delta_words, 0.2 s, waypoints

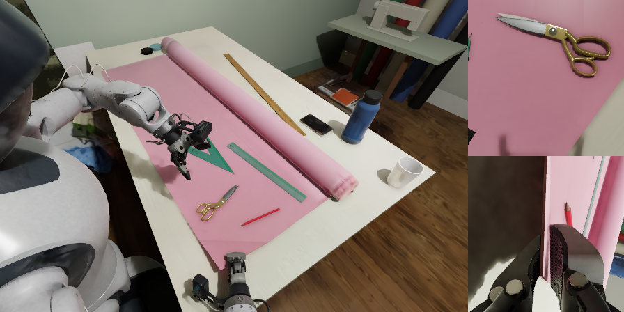R 3 718 241, -8 39 92, 1 -92 39, 3. L -110 558 471, 61 77 -21, -35 1 -94, 120. Camera 748, 0 74 67, 100 0 0

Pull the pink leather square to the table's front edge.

R left 32 down 2 near 11 tipnear 1 ccw 2 tipleft 1 close 3 L right 0 tipaway 0 open 1
